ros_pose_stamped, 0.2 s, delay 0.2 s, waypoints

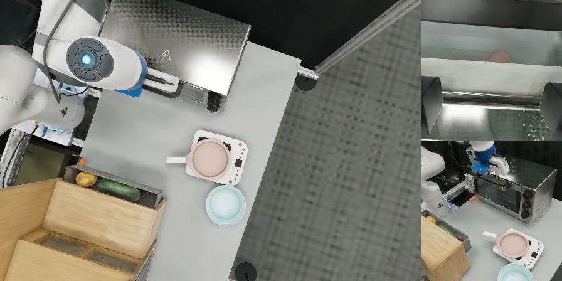R 339 164 233, 1 21 -98, -100 1 -1, 45. Camera 565 26 941, -1 4 -100, 95 31 0
pose: {position: {x: 0.3394, y: 0.1636, z: 0.2326}, orientation: {x: -0.700, y: 0.706, z: 0.073, w: 0.079}}
gripper: {position: 0.0448}

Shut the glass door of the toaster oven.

pose: {position: {x: 0.3958, y: 0.0874, z: 0.2526}, orientation: {x: -0.707, y: 0.706, z: 0.033, w: 0.032}}
gripper: {position: 0.0445}
